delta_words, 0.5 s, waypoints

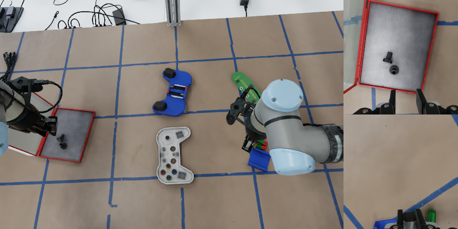R 211 761 246, 0 100 0, 54 0 84, 20. L -425 672 256, 0 100 0, 100 0 4, 30. Camera 823, -5 91 42, 100 6 0

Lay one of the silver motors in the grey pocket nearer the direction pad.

R left 200 down 10 away 45 ccw 43 close 19 L right 0 tipaway 0 close 1
